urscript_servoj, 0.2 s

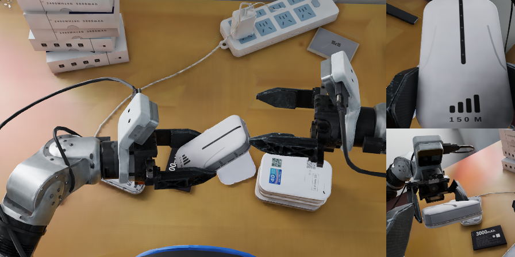R joints -41 -50 15 7 62 39 62, 306 -64 214, 13 98 -13, 90 -17 -41, 79. L joints -30 40 -13 -10 -52 43 -51, 273 5 163, 13 -98 -12, -90 -17 40, 64. Camera 42 8 739, 42 2 -91, 4 -100 0
servoj([-0.7206, -0.8688, 0.2586, 0.1163, 1.0784, 0.6725, 1.0827]) # right
rq_move(8) # right
servoj([-0.5298, 0.6939, -0.2270, -0.1724, -0.9132, 0.7580, -0.8915]) # left
rq_move(57) # left

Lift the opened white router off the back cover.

servoj([-0.7648, -0.9246, 0.3052, 0.0404, 0.9897, 0.6580, 1.1000]) # right
rq_move(6) # right
servoj([-0.6282, 0.7770, -0.2870, -0.1958, -0.8318, 0.7784, -0.9370]) # left
rq_move(103) # left
